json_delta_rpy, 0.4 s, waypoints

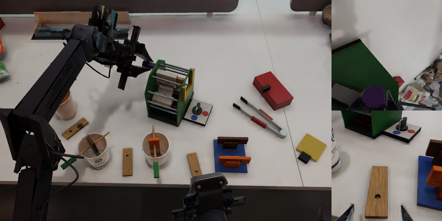R 262 -47 31, 92 20 -35, 21 -98 0, 42. L 572 98 126, 37 -59 -72, 74 -28 61, 18. Camera 8 8 711, 57 5 -82, 4 -100 -4

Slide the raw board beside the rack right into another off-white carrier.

{"right": {"position": {"x": 17.0, "y": 6.0, "z": -22.6}, "rotation": {"roll": 0.7, "pitch": -0.1, "yaw": 0.0}, "grip": 0.49}, "left": {"position": {"x": -0.6, "y": -1.9, "z": 1.7}, "rotation": {"roll": 0.1, "pitch": 0.1, "yaw": -0.5}, "grip": 0.07}}
